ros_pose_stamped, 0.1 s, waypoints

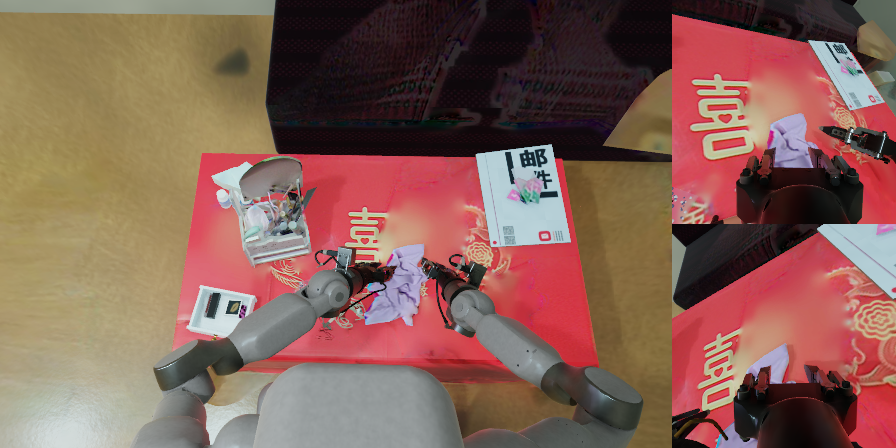R 536 -265 66, 65 20 -74, -19 -89 -41, 48. L 508 -138 104, 46 -53 -71, -31 -85 43, 47. Camera 63 -20 1426, 39 2 -92, 3 -100 -1
right_pose: {position: {x: 0.5356, y: -0.2654, z: 0.0659}, orientation: {x: -0.917, y: 0.164, z: -0.324, w: 0.165}}
right_gripper: {position: 0.0477}
left_pose: {position: {x: 0.5077, y: -0.1382, z: 0.1043}, orientation: {x: 0.921, y: -0.090, z: 0.274, w: 0.262}}
left_gripper: {position: 0.0467}

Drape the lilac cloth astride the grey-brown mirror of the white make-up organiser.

right_pose: {position: {x: 0.4818, y: -0.2531, z: 0.0596}, orientation: {x: -0.902, y: 0.210, z: -0.342, w: 0.156}}
right_gripper: {position: 0.0485}
left_pose: {position: {x: 0.5214, y: -0.1319, z: 0.0666}, orientation: {x: 0.921, y: -0.090, z: 0.278, w: 0.257}}
left_gripper: {position: 0.0472}
